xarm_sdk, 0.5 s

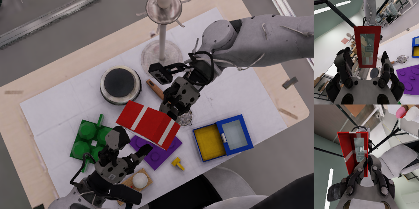R 311 -34 279, -36 92 -15, -57 -34 -75, 2. L 293 40 302, 37 -92 15, -57 -35 -74, 84. Camera 230 20 1024, 16 -8 -98, -46 -89 0
right.set_servo_cartesian([310.7, -33.9, 278.7, -101.3, 40.5, 14.1])
right.set_gripper_position(17)
left.set_servo_cartesian([292.8, 40.2, 301.6, -78.6, -40.9, -165.7])
left.set_gripper_position(594)

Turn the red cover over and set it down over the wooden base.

right.set_servo_cartesian([310.7, -33.9, 278.7, -101.2, 40.4, 14.1])
right.set_gripper_position(0)
left.set_servo_cartesian([301.0, 27.3, 298.8, -79.1, -40.9, -165.5])
left.set_gripper_position(598)
